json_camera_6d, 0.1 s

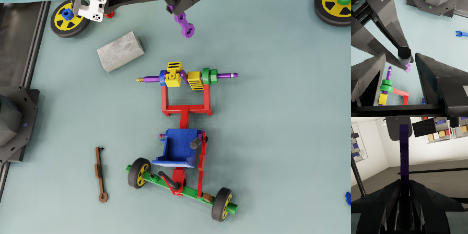R 3 -170 532, -47 88 7, 66 41 -63, 7. L -36 -186 504, 94 14 31, 6 83 -56, 30. Camera 707, -27 -36 -89
{"right": {"position": [0.003, -0.170, 0.532], "rotation": [0.582, 0.249, 0.774, 0.661, 0.408, -0.629], "gripper": 0.007}, "left": {"position": [-0.036, -0.186, 0.504], "rotation": [0.341, -0.541, -0.769, 0.059, 0.829, -0.557], "gripper": 0.030}}

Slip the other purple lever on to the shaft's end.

{"right": {"position": [0.003, -0.169, 0.532], "rotation": [0.581, 0.249, 0.775, 0.662, 0.408, -0.628], "gripper": 0.000}, "left": {"position": [-0.034, -0.182, 0.503], "rotation": [0.340, -0.541, -0.769, 0.054, 0.828, -0.559], "gripper": 0.031}}
